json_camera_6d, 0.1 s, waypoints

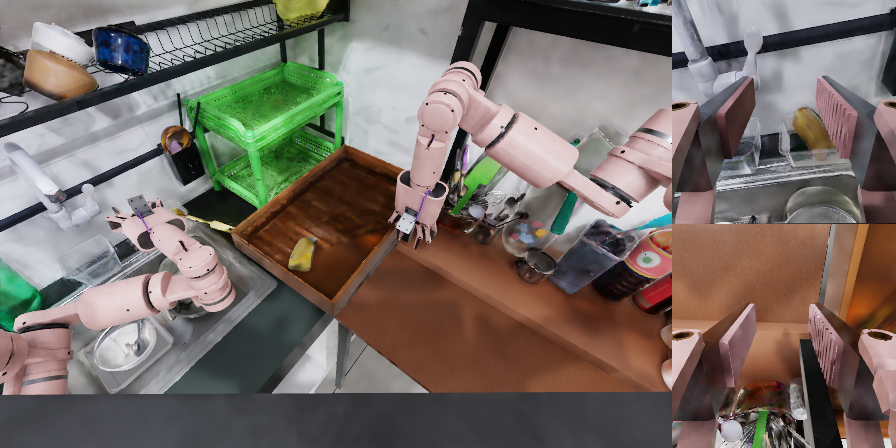R 167 34 666, 8 55 83, -80 -45 38, 35. L -463 -36 651, -75 -29 59, 65 -44 61, 41. Base. Camera 711, 2 -67 -75
{"right": {"position": [0.167, 0.034, 0.666], "rotation": [-0.588, 0.698, -0.408, -0.805, -0.454, 0.383], "gripper": 0.035}, "left": {"position": [-0.463, -0.036, 0.651], "rotation": [-0.085, -0.851, -0.519, 0.654, -0.440, 0.615], "gripper": 0.041}, "base": [0.000, 0.000, 0.000]}

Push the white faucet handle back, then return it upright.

{"right": {"position": [0.167, 0.034, 0.666], "rotation": [-0.590, 0.696, -0.410, -0.803, -0.451, 0.389], "gripper": 0.036}, "left": {"position": [-0.478, -0.038, 0.649], "rotation": [-0.025, -0.857, -0.515, 0.613, -0.420, 0.669], "gripper": 0.039}, "base": [0.000, 0.000, 0.001]}
